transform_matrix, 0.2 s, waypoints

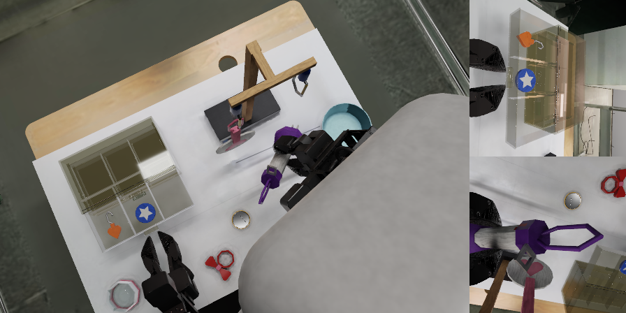R 254 -95 164, 32 26 -91, 87 28 39, 30. L 222 225 87, 82 3 -57, 4 -100 0, 17. Camera 157 65 1023, 16 -8 -98, -44 -90 0
right matrix: -0.361 0.875 0.324 0.254 0.923 0.284 0.261 -0.095 0.136 0.393 -0.910 0.164; gripper: 0.030
left matrix: 0.572 0.037 0.819 0.222 0.019 -0.999 0.032 0.225 0.820 -0.003 -0.572 0.087; gripper: 0.017

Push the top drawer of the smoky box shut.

right matrix: -0.335 0.887 0.318 0.262 0.940 0.291 0.179 -0.091 0.066 0.359 -0.931 0.165; gripper: 0.000
left matrix: 0.569 0.040 0.821 0.257 0.025 -0.999 0.031 0.224 0.822 0.003 -0.570 0.088; gripper: 0.016
